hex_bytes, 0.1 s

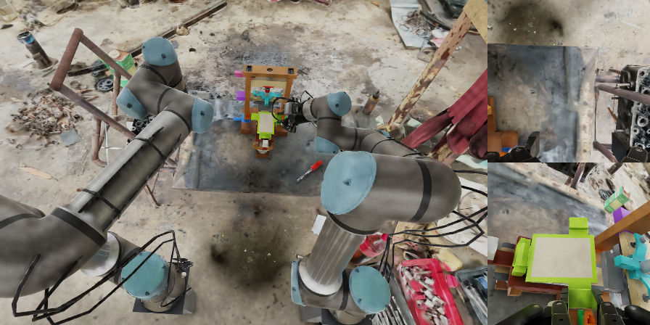R 169 835 753, -46 75 47, 5 -51 86, 28. L -187 711 635, 1 98 20, -100 1 3, 82. Camera 1015, 2 84 54, 100 -2 0

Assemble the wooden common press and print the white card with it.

7E980682B88A7FE84DFF78008008008008008000F4
